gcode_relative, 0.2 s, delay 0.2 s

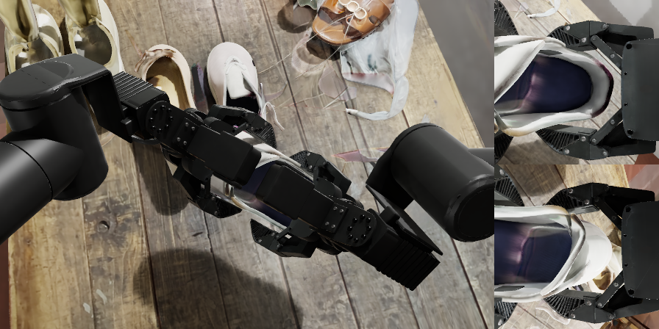R 428 -9 210, 60 33 -73, 69 -67 27, 91. L 450 12 211, -14 -53 -83, -69 66 -31, 96. Camera 154 94 964, 39 -9 -92, -23 -97 0

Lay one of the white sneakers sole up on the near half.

T1 G91 G1 X0.0 Y0.0 Z0.0 A0.0 B0.0 C0.0 S108.0
T2 G91 G1 X0.0 Y0.0 Z0.0 A0.0 B0.0 C0.0 S54.2
